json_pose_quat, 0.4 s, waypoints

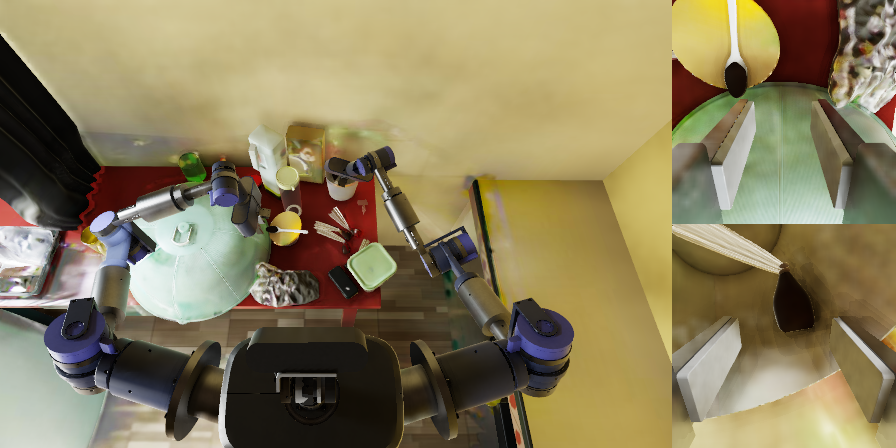R 744 -62 125, 51 21 -84, 13 94 31, 49. L 470 199 213, -2 -14 -99, -100 4 1, 30. Camera -92 -32 1332, 46 -1 -89, 0 -100 1
{"right": {"position": [0.744, -0.062, 0.125], "rotation": [0.251, 0.102, 0.953, 0.137], "gripper": 0.049}, "left": {"position": [0.470, 0.199, 0.213], "rotation": [0.055, 0.690, -0.720, 0.046], "gripper": 0.030}}

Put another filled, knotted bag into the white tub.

{"right": {"position": [0.743, -0.062, 0.144], "rotation": [0.248, 0.098, 0.954, 0.139], "gripper": 0.048}, "left": {"position": [0.470, 0.200, 0.214], "rotation": [0.059, 0.691, -0.719, 0.051]}}
